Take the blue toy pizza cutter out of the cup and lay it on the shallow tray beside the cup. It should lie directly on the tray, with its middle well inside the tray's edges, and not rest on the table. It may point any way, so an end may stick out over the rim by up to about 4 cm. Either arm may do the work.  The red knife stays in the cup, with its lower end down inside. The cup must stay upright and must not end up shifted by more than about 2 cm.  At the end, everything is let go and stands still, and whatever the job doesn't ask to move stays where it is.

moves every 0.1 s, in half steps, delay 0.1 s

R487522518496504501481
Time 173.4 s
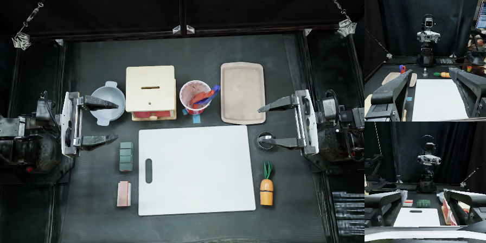C573 R545665294400500495505502400064 L463661296600492506505493400063

R474542537490510502481
R472548542490512502489
R473548545490510502500
R473548547488508502500
R477546549490508502500
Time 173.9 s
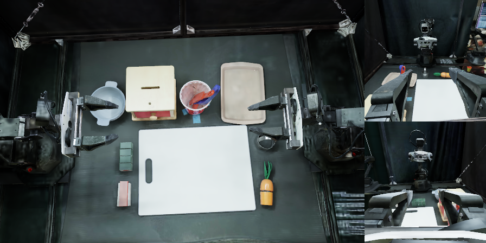C573 R540674302400498502498494400045 L463661296600492506505493400063

R479546549488506502500
R480548552487504504500
R482544552487504504500
R484542552487504504500
R485540548487502504500
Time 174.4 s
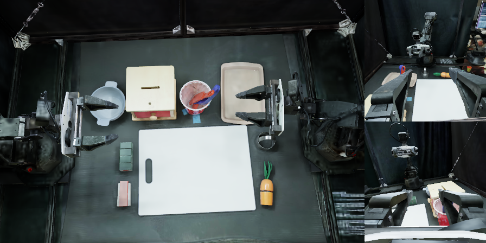C573 R535686314400498509492485401045 L463661296600492506505493400063

R485530546487502504500
R487516534491500505500
R486510526493498507500
R487508522493498509500
R488506525493500507500
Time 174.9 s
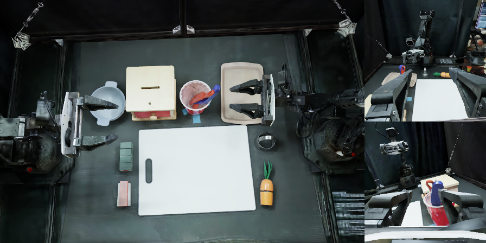C573 R533694323401498510491477403045 L463661296600492506505493400063

R489502521493500507500
R490500515495498507500
R492498513495498507500
R494498513495498505500
R492498513495500505500
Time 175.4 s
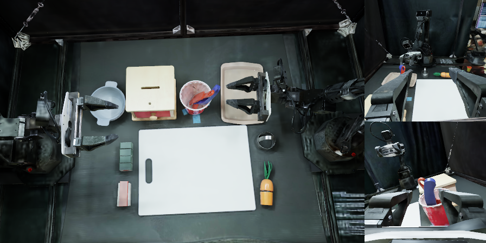C573 R531697327401496510491472405045 L463661296600492506505493400063

R492496513497500506500
R495494509
R497492506
R497488504
R496488499
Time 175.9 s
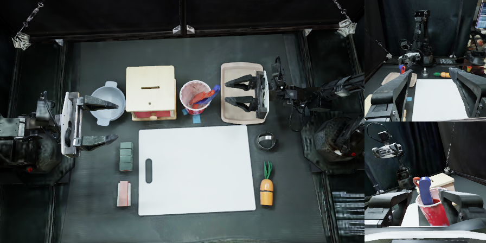C573 R531698329401496511491469405045 L463661296600492506505493400063

R496488499
R496488499
R498488502
R498488502
R498490500
R498488500
R498488500
R498490502
R498490500
R498488500
R498492500
R498492498
R498490500
R500492500
R498492500
R498492500
R498492498
R486490500
R476492500
R474494498
R474496496
R478494497
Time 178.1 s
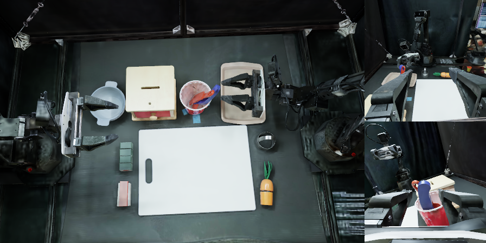C573 R527697330401494511491469405045 L463661296600492506505493400063

R478492499
R480494497
R478494497
R481492495
R486494496
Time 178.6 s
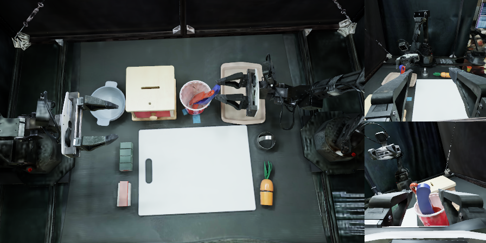C573 R523697330401495511491470405045 L463661296600492506505493400063

R493494495
R495494495
R495494493
R497494495
R497494493
R497492493
R495492495
R497492493
R497494495
R495492493
R497494493
R497494495
R495492493
R495492493
R497492493
R497492495
R497494493502498502460
R497492495501498504460
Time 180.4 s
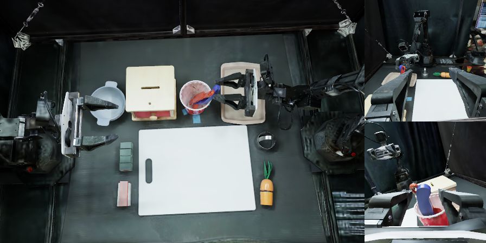C573 R523697330401495511491469405030 L463661296600492506505493400063

R497492495501498504471
R497492493502498502476
R497492493502498502476
R497492495502498502476
R497494493
R497492495
R497492493
R497490495
R488490496501498494490
R478486497498498486490
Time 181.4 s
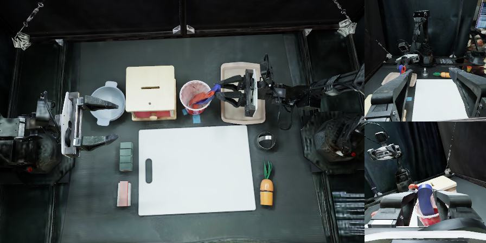C573 R522697330401495511491469405025 L463661296600492506505493400063

R468480499497498477490
R461480502496498471490
R457478502495498467490
R455480505495498465490
R457478504495498467490
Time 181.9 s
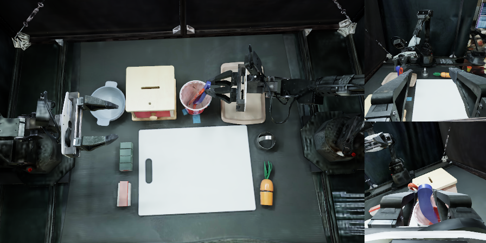C573 R514695332402519510483466407025 L463661296600492506505493400063

R460478500498498469490
R468464499501498478490
R475450494502496486490
R485420494505496497490
R491396493508496503490
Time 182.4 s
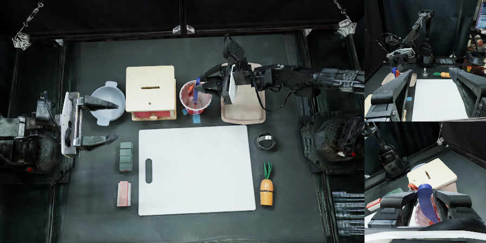C573 R509693333408537509476464410025 L463661296600492506505493400063

R493368493509496505490
R495358493509496505490
R497348495511496506490
R499346496514496504490
R501394496514496504490
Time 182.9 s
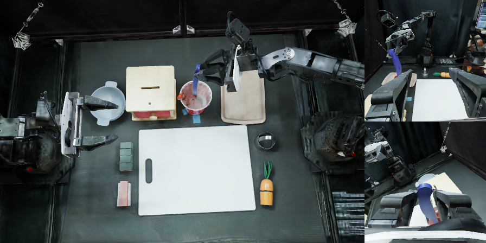C573 R508670332408538508477462410025 L463661296600492506505493400063

R501436496513496506490
R500466498509498505490
R498470498505500505490
R498466498505500507490
R498468498503500507490
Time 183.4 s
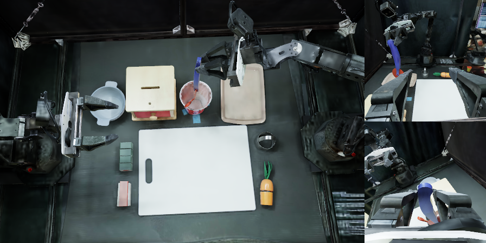C573 R509663332408538508478466409025 L463661296600492506505493400063

R499468496503500507490
R498470498503500507490
R498468498505500507490
R498470498505500507490
R498470498505500507490
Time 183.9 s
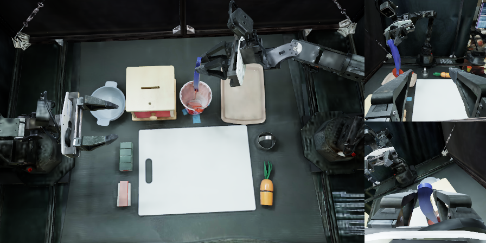C573 R509663332408539508478466409025 L463661296600492506505493400063

R499470496503500508490
R499470496503500508490
R500470498503500507490
R498470498505500507490
R500472498505500507490
R498472498503500507490
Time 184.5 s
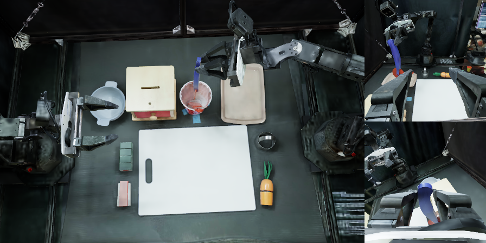C573 R509662332408538507479466409025 L463661296600492506505493400063

R500472498505502507490
R500472498505502507490
R498470498505500507490
R499472496503500507490
R499474494503500507490
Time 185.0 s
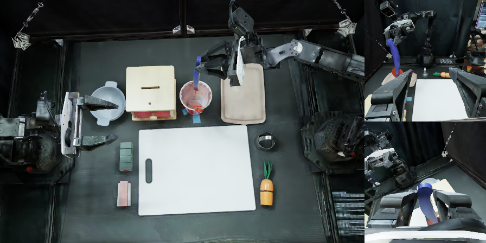C573 R509662332408538508478466408025 L463661296600492506505493400063

R499474496503500507490
R499472496503500507490
R499474494
R499472496503500507490
R499472496503500507490
R501474496503500505490
R501474496503500507490
R499472496503500507490
R499472496503500507490
R498474498503500507490
R499472496503500507490
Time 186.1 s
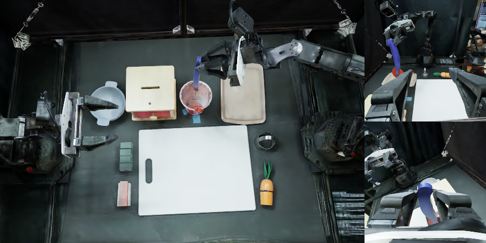C573 R509662332408538508478466409025 L463661296600492506505493400063

R509478524501512510490
R520482554498524516490
R524486558498526516490
R531494567496532516490
R532498569494534515490
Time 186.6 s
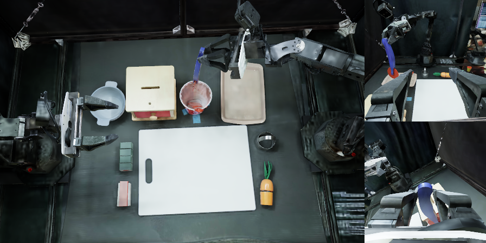C573 R511662340407533518470463412025 L463661296600492506505493400063

R528496559494530513490
R533504562490532511490
R537510562488536510490
R531508549491530507490
R534518545487532504490
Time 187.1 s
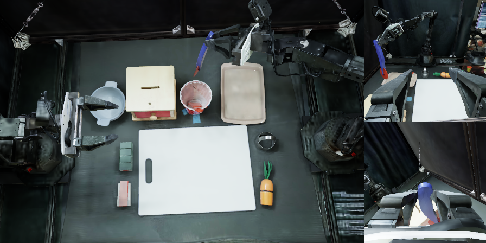C573 R517665353411528537454455423025 L463661296600492506505493400063

R540528546483536504490
R546542545478540501490
R545548539474540498490
R545552527472538496490
R546556519473534492490
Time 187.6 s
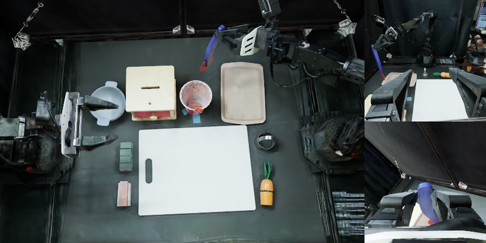C573 R525674363424537554436445447025 L463661296600492506505493400063

R545556511471530490490
R540554502467528489490
R539554498463526490490
R535550493461524490490
R535546493461522490490
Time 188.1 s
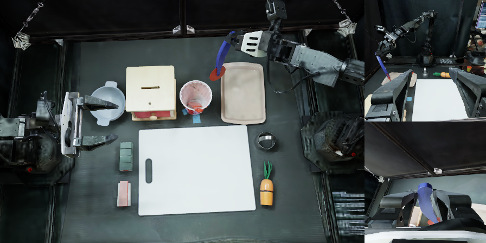C573 R536688364443559557421442481025 L463661296600492506505493400063

R535538497461522492490
R533534497461520492490
R531530496460520494490
R529530494460520494490
R527530492460518494490
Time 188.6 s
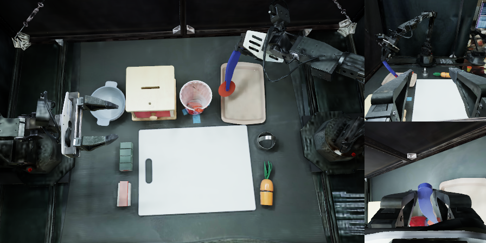C573 R543699363455578544416446509025 L463661296600492506505493400063

R527532492460516494490
R525530494460514494490
R525530496460514494490
R523532493460514494490
R523536493460514496490
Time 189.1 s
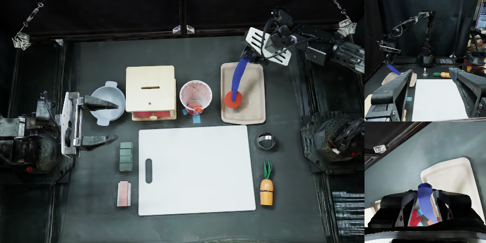C573 R551710360466592519416461538025 L463661296600492506505493400063

R523538493460514496490
R521538495460514496490
R519538495460514496490
R517540496460514496490
R515542496460514496490
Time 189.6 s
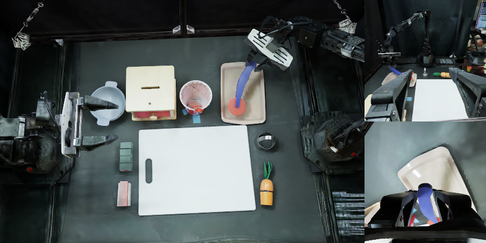C573 R556721358471595491421481558025 L463661296600492506505493400063

R508540497460512496490
R504536499464510497490
R502524500474508498490
R497516504488504502490
R495514505
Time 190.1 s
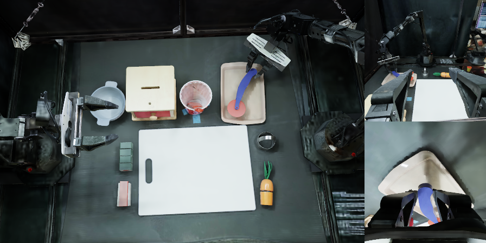C573 R558730357473592471425499567025 L463661296600492506505493400063

R495512505
R497508506
R497502504
R500504502
R500506502
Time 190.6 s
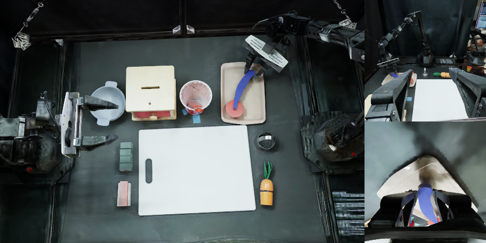C573 R558734357472591470426499567025 L463661296600492506505493400063

R500510500
R500506500
hold
R503498496
R503496496
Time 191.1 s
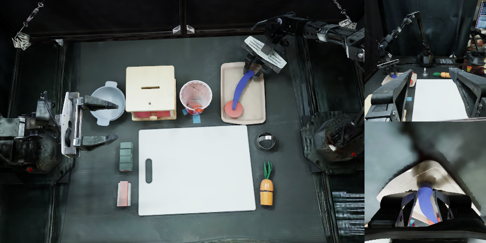C573 R557736358471591470426498567025 L463661296600492506505493400063

R502494498
R503494496
R503496496
R503494496
R503494496
R502494498
R503494496
R502494498
R500494498
R502494498
R503494496500498500519
R503494496500498500519
R502494498500498500516
R500494498
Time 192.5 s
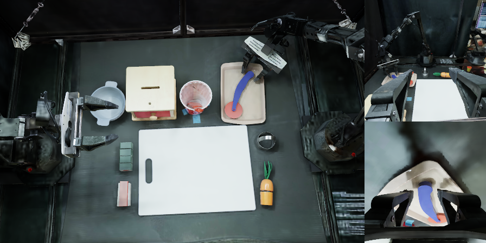C573 R557736358471591470426499567042 L463661296600492506505493400063

R500494498
R502494500
R502492500
R500492500
R500492500
R502478500
R504464503
R504424511
R505388519506500503500
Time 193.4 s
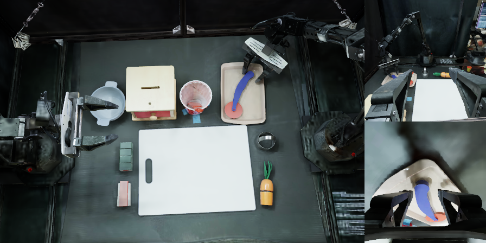C573 R558734357473591468425501566043 L463661296600492506505493400063

R509366522508500503500
R509358520506500503500
R506398513506500503500
R503442508506500503500
R501472506506500501500
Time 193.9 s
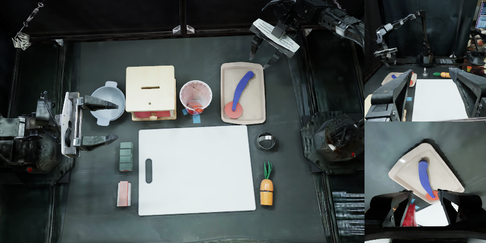C573 R560713359472591468425500567043 L463661296600492506505493400063

R501478506
R497478506506498503500
R499478506506500503500
R499478506506500503500
R497480506506500503500
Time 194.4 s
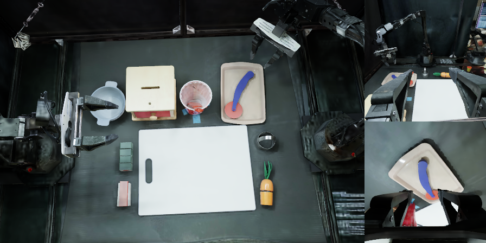C573 R560713359473591468426501567043 L463661296600492506505493400063

R497480506506500503500
R497480506506500503500
R497478506506500503500
R499480504506498503500
R497478506506500503500
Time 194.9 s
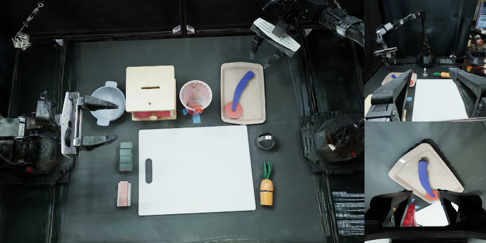C573 R560713359473591468426501567043 L463661296600492506505493400063

R497480506506500503500
R499480506506500503500
R499480506506498503500
R497478506506500503500
R497478506506500503500
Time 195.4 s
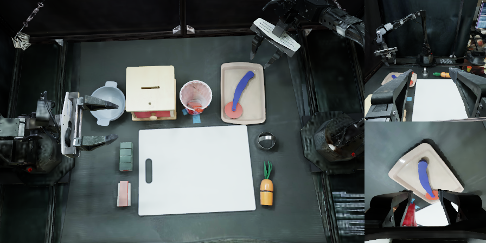C573 R560713359473591468426501567043 L463661296600492506505493400063

R497478506506500503500
R499480506506500503500
R499478508506500503500
R497478506506500503500
R497480506506500503500
R497480506506500503500
R499480506506500503500
done
